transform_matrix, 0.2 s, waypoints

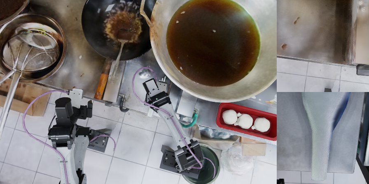R 272 -37 131, 10 0 -100, 3 -100 0, 57. L 165 295 282, 58 7 -81, 12 -99 0, 89. Camera 140 18 1384, 12 3 -99, 26 -96 0
right matrix: 0.995 0.030 0.096 0.272 0.030 -1.000 0.000 -0.037 0.096 0.003 -0.995 0.131; gripper: 0.057
left matrix: 0.809 0.120 0.576 0.165 0.098 -0.993 0.069 0.295 0.580 0.000 -0.815 0.282; gripper: 0.089

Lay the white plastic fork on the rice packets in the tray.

right matrix: 1.000 -0.025 -0.009 0.272 -0.025 -1.000 -0.008 -0.034 -0.008 0.009 -1.000 0.094; gripper: 0.056
left matrix: 0.811 0.116 0.574 0.165 0.095 -0.993 0.068 0.295 0.578 -0.001 -0.816 0.282
